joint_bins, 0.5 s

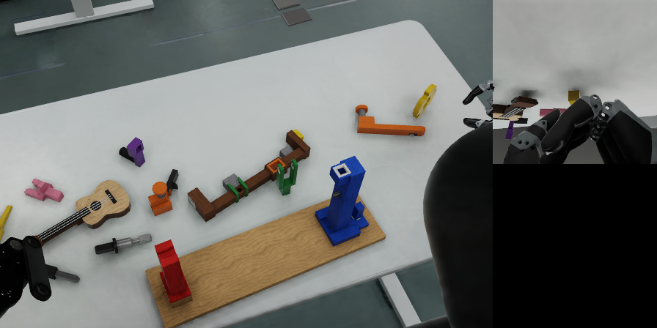R joints 18 -74 36 96 -41 -27 20, 442 -320 206, 43 90 -8, 89 -41 21, 28, tips -46 123 179, -51 174 197, -52 124 145, -72 130 134, -91 136 124. L joints -54 40 -7 -54 42 24 38, 505 504 38, 64 -31 -70, 44 90 1, 34, tips 51 108 186, 55 179 196, 55 125 144, 76 130 135, 96 133 126. Camera -14 172 858, 56 -15 -82, -26 -97 0

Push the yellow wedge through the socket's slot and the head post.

128 128 128 128 128 128 128 90 128 128 128 128 128 128 128 128 128 128 128 128 128 128 128 120 119 149 142 110 131 117 88 128 128 128 128 128 128 128 128 128 128 128 128 128 128 128
